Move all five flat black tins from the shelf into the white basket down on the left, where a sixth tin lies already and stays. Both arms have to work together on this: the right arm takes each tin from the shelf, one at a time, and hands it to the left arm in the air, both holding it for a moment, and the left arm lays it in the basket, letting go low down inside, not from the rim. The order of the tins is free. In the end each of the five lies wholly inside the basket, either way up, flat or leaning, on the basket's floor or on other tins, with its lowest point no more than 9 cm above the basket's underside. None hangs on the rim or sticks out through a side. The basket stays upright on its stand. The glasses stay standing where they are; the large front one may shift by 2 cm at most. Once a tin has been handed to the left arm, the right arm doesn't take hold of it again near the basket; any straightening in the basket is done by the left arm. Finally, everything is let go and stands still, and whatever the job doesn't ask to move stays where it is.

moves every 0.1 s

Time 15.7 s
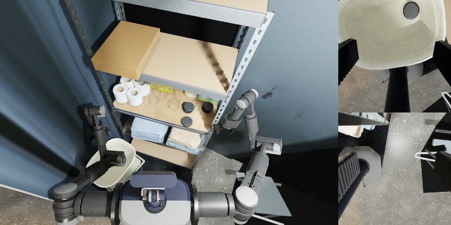C557 R596767380500600500600500499074e637746353 L391813387500600494575504566074e413787343

R498495495501498505500 L506509504499495498500
R498491489503496509500 L513517507497491497500
R494484482505495515500e526500484 L523529510495486494500
R489479478505494520500e533500478 L530537514494481491500
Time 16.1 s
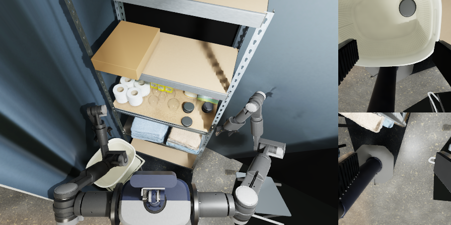C557 R591761374481598504598519507074e641747351 L396822391507599491562503578074e417788342

R483471479504497520500 L536539511492478489500e510500496
R473466482503500520500 L539538508492476488500e505503495
R463464489502502513500e495484507 L538535504492476487494
R457465495501505506500e484471516 L541532500491475486494
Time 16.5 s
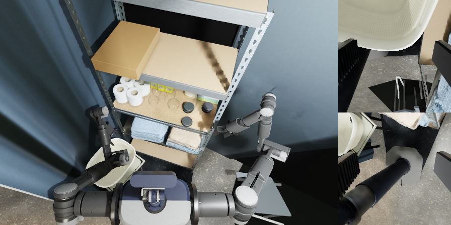C557 R579747368459591507591541504074e642743350 L411838394528595487530504595071e421788340

R454471504504508495500 L544527498488475485488
R450478511506510488500 L546522496487475485491e505503494
R451489516510511484500 L545517495485477487489e501505494
R454498521513511483500e450456519 L542517492482478488494
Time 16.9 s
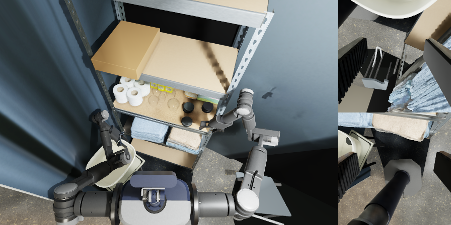C557 R559741374477595522596526490074e623727361 L430848393552584484495522597057e424789338

R459508523514511482500e454463513 L543512492480479488492
R464514524516512481500 L544507492479479489495
R468520522518510482500 L542504492478481489494e500501499
R470524521519509483500 L539503492477482489500
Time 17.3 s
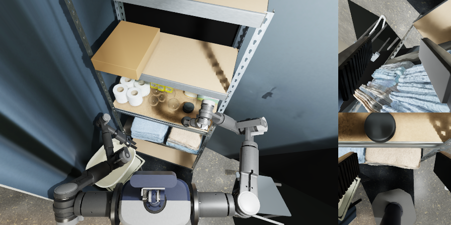C557 R545748385507588547597506475074e603717365 L447852390570568479472554580050e424788338

R475528520521508484500e454491503 L535501492475483489500
R478530518522507485500e455494500 L533498493475484487500
R484530518524505487500 L525497495475484485500
R486531517526503488500 L518497497475484483500
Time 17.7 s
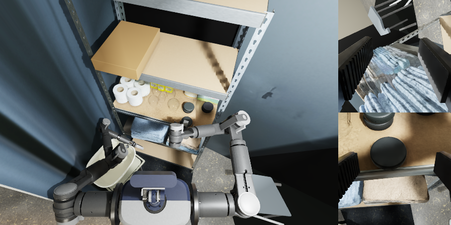C557 R537759394529563572593500463074e586716366 L460852387587543478470584545049e420788339

R491532517524501490500 L512497498477485483500e471507502
R495533518522499491500 L508497499479486483500
R501528517514499494500e488512499 L511500497485490488500
R504525515506499496500e498507500 L516501496490494492500
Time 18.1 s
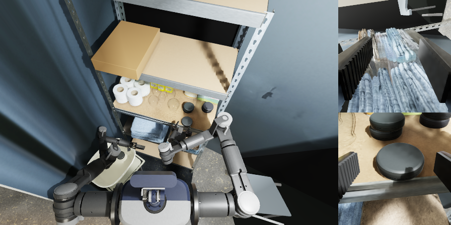C557 R535771402533539586593501463074e577722365 L464852388597520487482597518049e411790339

R505512510503500498500 L513499497496497495500
R503503503 L505498498
R501500500 L503498500
L502498500
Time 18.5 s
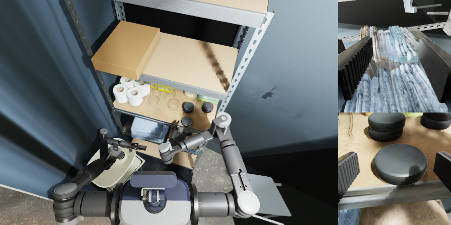C557 R536773403534537586593500463074e577723365 L466852387598517488485598515049e412791338

L502497500
L502497500
L501498500
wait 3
R503506502
R505511504
R506514505499501500500
R507515506
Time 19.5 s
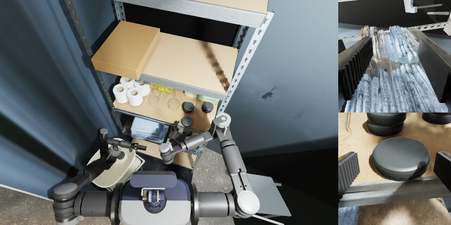C557 R537777405534538586593500464074e578725365 L466852387598517488485598515049e412791338

R507511508
R506508509
R505504508
R504501508
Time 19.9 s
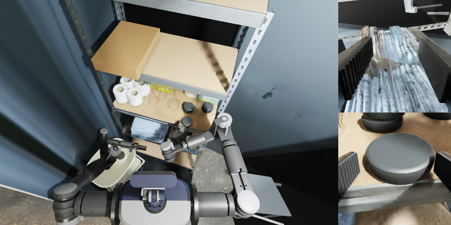C557 R539780408534538586593500463074e581726366 L466852387598517488485598515049e412791338

R504500507e504492500
R504500507e504491500
R502498505501500500494
R501499503500500500494
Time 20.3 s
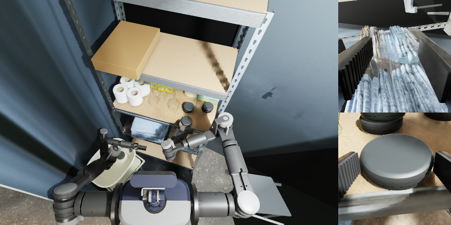C557 R540780410534538586593500463073e582724366 L466852387598517488485598515049e412791338

R501500501500500500492
R501499501500500500494
R500500500500500500494
R500500500500500500504
hold
R497490494
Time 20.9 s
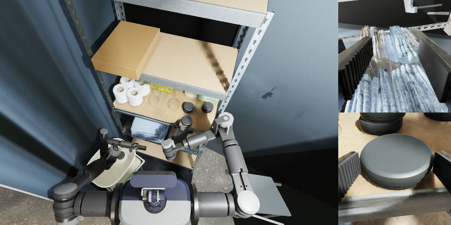C557 R540780410534538586593500463072e582724366 L466852387598517488485598515049e412791338

R495480488
R480481475500497500500
R466488462500493500500
R453505460498489500500
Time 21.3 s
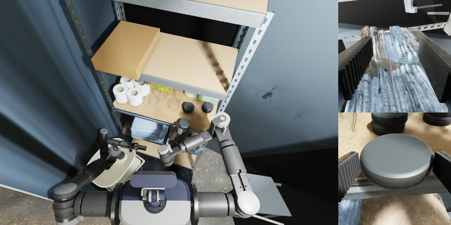C557 R532774399530538587595499468072e574723365 L466852387598517488485598515049e412791338

R447518463496487500500
R450534472495485501500
R454546481495484502500
R463554489497484502500
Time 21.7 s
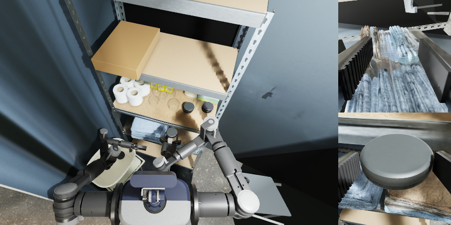C557 R512789389509544589599501489072e564731362 L467852387598517488485598515049e412791338

R467557493499483502500
R472559495501483502500e508541498
R475560496503483501500e512547496
R477565494504483501500
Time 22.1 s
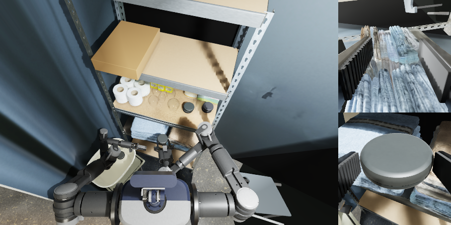C557 R497812387483540590599505516072e566746361 L467852387598517488485598515049e412791338

R478564495505484501500
R478563494507484502500e514555486
R477562493509484503500e520563481
R482564492508486502500
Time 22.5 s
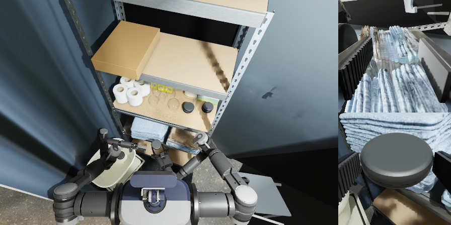C557 R486836386460527587591506540072e571766355 L467852387598517488485598515049e412791338

R483559493508486502500
R487544494506489502500e518543478
R492532495505493501500e522539479
R502520499
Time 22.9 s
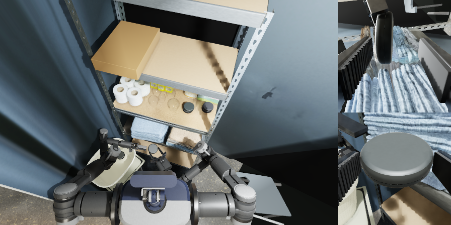C557 R480851384447518583585505553071e576781348 L467852387598517488485598515049e412791338

R502508499
hold
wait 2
L511500498500501501494
L521499496501501501494
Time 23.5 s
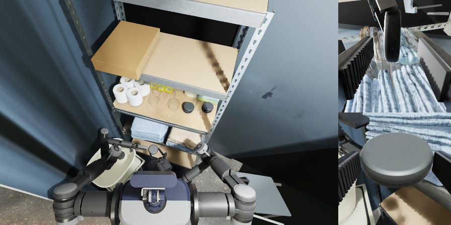C557 R481852384447518583585505553071e576783347 L469851387598517488485598516045e414791338

L529500495501501501488
L532503494500500500492
L528503495500500500488
L523503495500500500493
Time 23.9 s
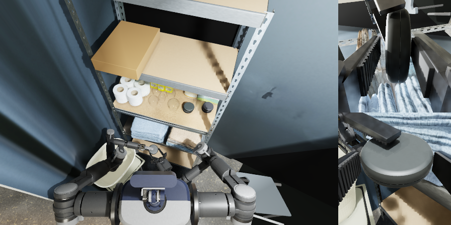C557 R481852384447518583585505553071e576783347 L480852385598518487484597516031e422791336

L512501498500500500488
L505500498500501499488
L501500500500500500488
L500500500499500500489
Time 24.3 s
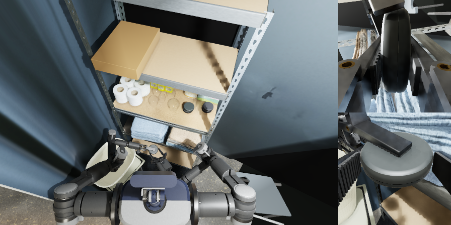C557 R481852384447518583585505553071e576783347 L482853385598518488484597516020e424791335

L500500500500500500494
L499500500500500500494
L500500499500500500494
L500500500500500500504
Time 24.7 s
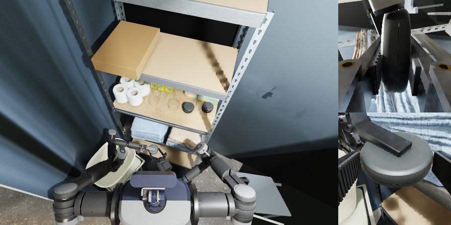C557 R481852384447518583585505553071e576783347 L482853385598518488484597516020e424791335

hold
hold
R502501496500500500514
R504502493500500500505
R510500489498499499500e519506498 L490499505501501502500
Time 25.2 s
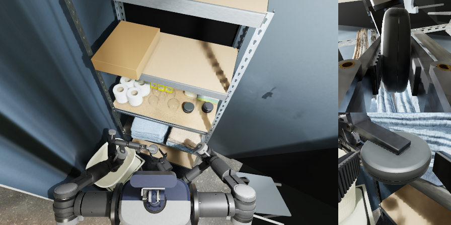C557 R482852382447518583584504553073e578782347 L482853385597518487484597516020e423790335

R514497484496499497500e527504500 L480499509502502504500
R522483493492501492500 L466503511505506510500
R522468501488501487500 L456507510508509516500
R518450514490504486500 L449509509510511520500
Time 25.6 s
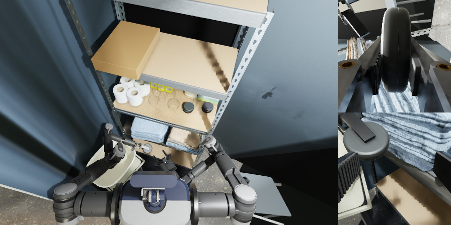C557 R490845379452538579585497552073e586773354 L468855388591536479470592526020e419788339

R515443520492507485500e502446527 L447512506511511521500
R512440522495510486500e492456518 L447515503511511522500
R511440524498513489500 L448516501510510522500
R512442521499513491500 L449517500511509521500
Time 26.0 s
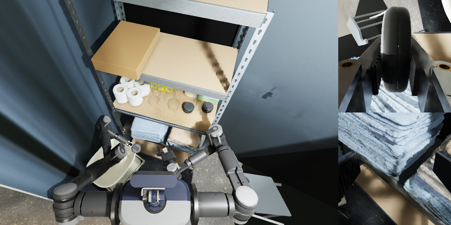C557 R499824388476552582590481538073e583755361 L444861389570566475448572546020e419788340

R512441519500513492500 L448520498511509520500
R516441520501512494500 L449524496511508520500
R517442518502511496500 L449526495512507520500e497528473
R522444520504512498500 L451530494513506519500e494534465
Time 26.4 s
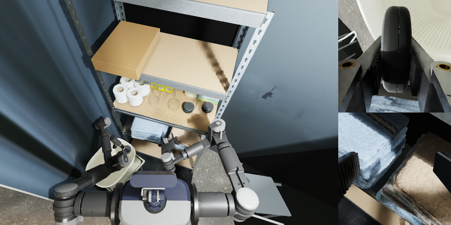C557 R507801395497552585594472521073e578742364 L423871388545587482437546563020e420796331

R523446520505512500500 L450534491513506519500
R526448522506511501500 L452536490514504519500
R529450523507512502500 L455537490514503519500
R534454526507512505500 L461539487514502520500e491535436
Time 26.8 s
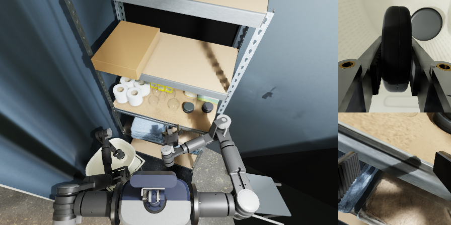C557 R517780404510545589596472503073e580732365 L402885387517599501432511572020e420808313

R536458529507512507500 L464540486514502521500e486534429
R540466533507512510500 L468543483513502523500
R541472535507511513500e539480500 L473543486513501524500
R541484537505510514500e543485498 L487548487509501517508e487513450
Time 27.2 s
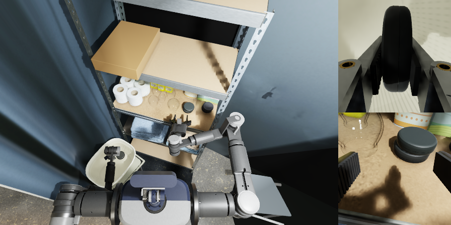C557 R532767417517539590598489486073e593725366 L389901385485596522434473571020e418818288

R538490540505509514500 L495553487504501510500e475510469
R528503533503506509500 L492541492501502506500
R518511525501503504500 L497529494
R509509512e507498499 L499514498e484503500
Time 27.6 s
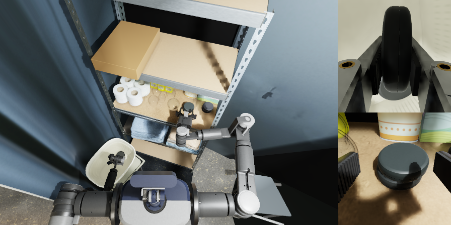C557 R541768429519538591598500480073e604725365 L388916382479595525437467570020e412820281

R505504503e501494500 L499504499e486502500
L497500500
hold
hold
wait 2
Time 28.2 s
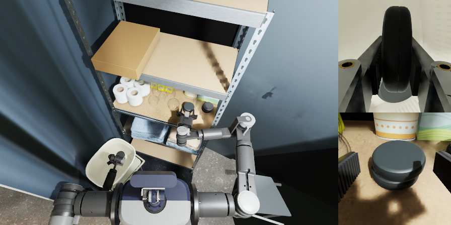C557 R542769430519538591598500479073e605725365 L388916382478594525437467571020e409821281

R501505504 L500501500500500500514
R503510507 L500501500500500500514
R504513507501501500500 L501501499500500500529e485502499
R505515507e498500500 L502502498500500500522e483502498
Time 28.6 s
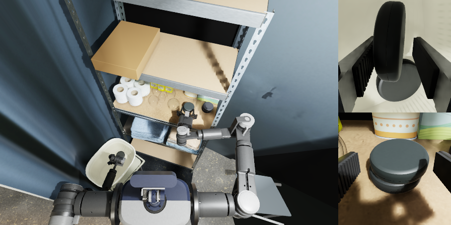C557 R543773432520537591598501478073e606726365 L389916382479594525437467570042e407821281

R503512508e499496500 L501503494500501501537
R503506510 L505504492500500500527
R503504510 L508505490500500500518
R503502509 L510504489500500500506
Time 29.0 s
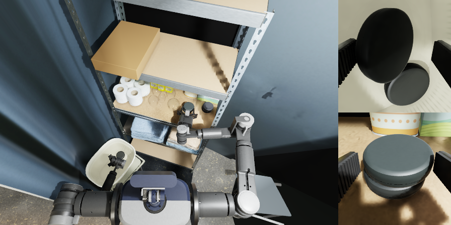C557 R544775436519537591598501479073e606725365 L390918379478594525438467571073e406821278

R503501507 L510499490e498501492
R502500506e498491500 L508495491e496501492
R502500504500501500494e497490500 L503486496
R501498503500501499494 L501480498
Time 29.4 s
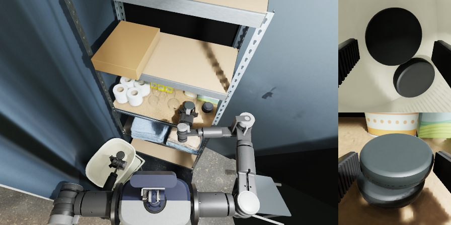C557 R546776439521537590597501477073e607723365 L393914376478594525438467571073e406821275

R500500501500500500494 L501486501
R500500501500500500504 L501496500
L500500500
hold
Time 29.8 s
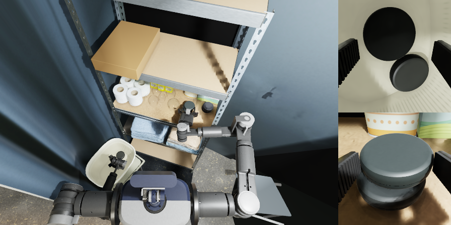C557 R546776439521537590597501477072e606723365 L393911377478594525437467571073e406821275

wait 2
R498490493 L502488501499500498500
R496480487 L504475501497499497500
R484479472500498500500 L515467505494496491500
R473483459500497499500 L526465508491494485500e497497540
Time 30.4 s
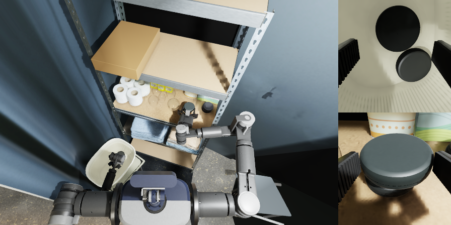C557 R543770430521538590597499477072e602719365 L398903375487598516432480571073e407821281

R461491452500495498500 L533464514490493483496e495494549
R454497450499494498500e450493502 L533465515489494483500
R449504451499493498500e446497500 L536465516489494483494
R449507453500493498500 L540466516490494483493
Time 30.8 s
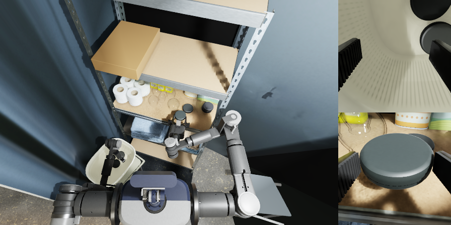C557 R526768411516538591599497484072e584718365 L413889378512599498425510565068e408817300

R448517455498492500500 L542467515490494482490e504483544
R448524457497490501500 L542468513490495482493e501482541
R453536465498488501500 L539468512490495483491
R457545471498487502500 L540467511489495482495
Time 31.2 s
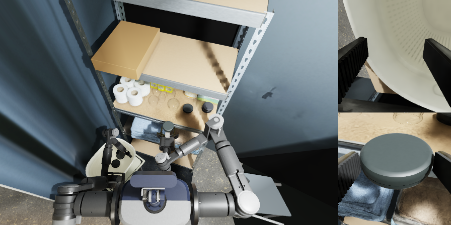C557 R506780395502540592600499499072e568726363 L430877382538591484426540555056e410810316

R466555479498487502500 L541466510489495482491
R471560485499486503500 L540466510490495482495
R478564489501486502500 L539467509490495480500
R483565491502486502500e513551496 L537467508490494480500
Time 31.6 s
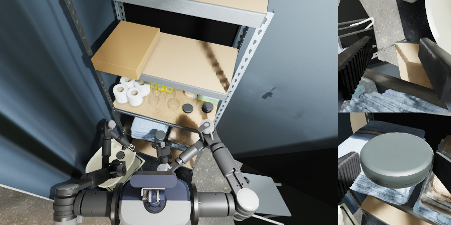C557 R492803390480538590598504520072e567740362 L447863385563573475438567541049e412802327

R485566492503486502500e518557493 L533470507490493479500
R488569491503487502500 L530472506491492477500
R489568491506488502500 L523479504492491476500
R489567491507488503500e517561479 L517484504493490475500
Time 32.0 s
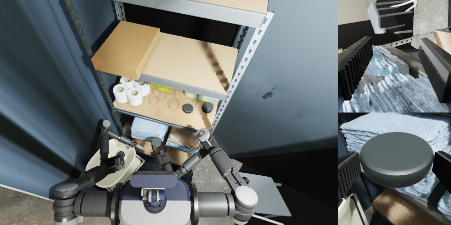C557 R485828387460529587591506540072e571761358 L460853386587543476462589525049e410799332

R489565490507488502500e523564474 L511491502493489477500e490499501
R494564491506491502500 L508495501494490480500e490501500
R497549493505493502500 L513497500496493486500
R497535493504495501500e512534478 L515501498498495492500
